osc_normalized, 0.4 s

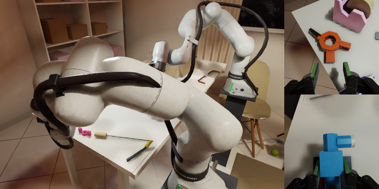R 362 128 108, -12 49 -86, 97 25 2, 42. L 741 529 51, 59 -39 -71, -53 -85 3, 48. Camera -104 936 642, 49 -73 -48, -83 -55 -1

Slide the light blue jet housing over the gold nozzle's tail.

[0.005, 0.000, -0.007, -0.053, -0.010, -0.030, 0.98, 0.000, 0.000, 0.000, 0.000, 0.000, 0.000, -0.14]
